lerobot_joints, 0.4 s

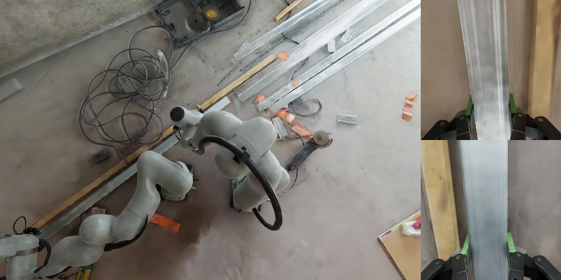R joints 40 18 13 -139 -23 154 119, 283 169 33, 6 -9 -99, -69 -72 2, 48. L joints -23 -84 108 -59 79 107 -33, -448 867 42, -8 7 -99, 71 71 0, 49. Camera 21 14 1303, 16 2 -99, 15 -99 0
{"right_j1.pos": 39.8, "right_j2.pos": 18.1, "right_j3.pos": 13.0, "right_j4.pos": -139.4, "right_j5.pos": -23.2, "right_j6.pos": 153.7, "right_j7.pos": 119.3, "right_grip.pos": 53, "left_j1.pos": -23.1, "left_j2.pos": -83.8, "left_j3.pos": 108.2, "left_j4.pos": -58.8, "left_j5.pos": 78.6, "left_j6.pos": 106.9, "left_j7.pos": -32.7, "left_grip.pos": 53}

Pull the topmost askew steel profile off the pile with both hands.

{"right_j1.pos": 41.9, "right_j2.pos": 19.1, "right_j3.pos": 10.5, "right_j4.pos": -140.1, "right_j5.pos": -26.8, "right_j6.pos": 155.5, "right_j7.pos": 123.6, "right_grip.pos": 32, "left_j1.pos": -25.4, "left_j2.pos": -85.7, "left_j3.pos": 109.4, "left_j4.pos": -56.6, "left_j5.pos": 78.9, "left_j6.pos": 108.3, "left_j7.pos": -33.8, "left_grip.pos": 32}
